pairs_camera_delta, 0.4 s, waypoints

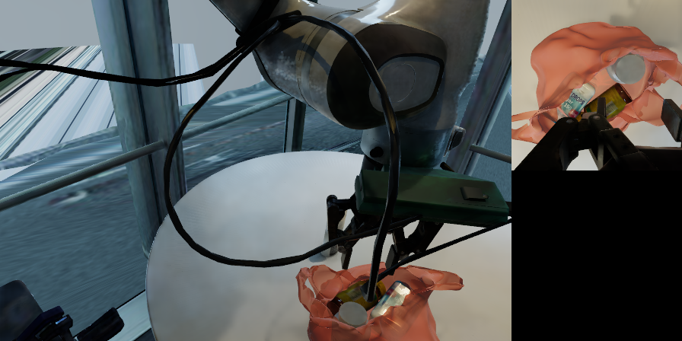R 154 127 478, -6 87 49, -99 -11 8, 57. Camera 532, 4 -86 -52

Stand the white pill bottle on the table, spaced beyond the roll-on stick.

position x=-11 y=+34 z=-5 rotation rx=+2.3 ry=-5.0 rz=-3.7 grip=-1
